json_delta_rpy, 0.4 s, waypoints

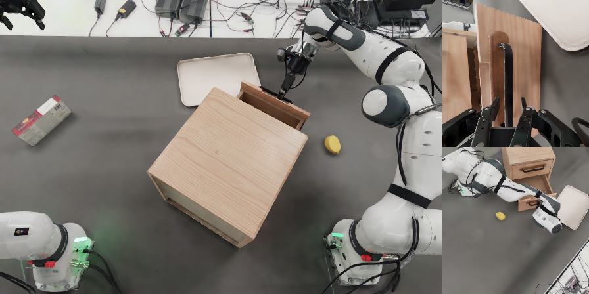R 559 220 119, -70 47 -53, 43 -30 -85, 39. Camera -44 515 1044, 39 -4 -92, -4 -100 2

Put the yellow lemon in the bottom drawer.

{"arm": {"position": {"x": 7.2, "y": -38.0, "z": 25.8}, "rotation": {"roll": -6.6, "pitch": -2.2, "yaw": -3.9}}}
